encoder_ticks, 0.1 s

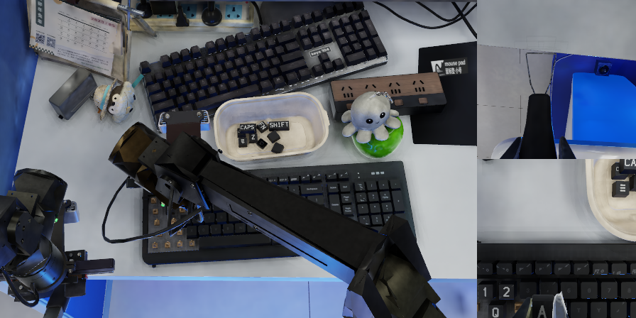R joints 55 136 126 -63 22 50, 350 95 77, 41 -1 -91, 4 -100 2, 14. L joints -9 73 50 -68 0 -12, 185 274 83, -6 0 -100, 7 -100 -1, 24. Camera 4 4 878, 43 3 -90, 0 -100 -3
2675,3600,3479,1332,2294,2616,14,1951,2876,2618,1277,2043,1908,24

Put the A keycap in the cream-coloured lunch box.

2623,3598,3489,1323,2254,2558,9,1951,2876,2618,1277,2043,1908,0
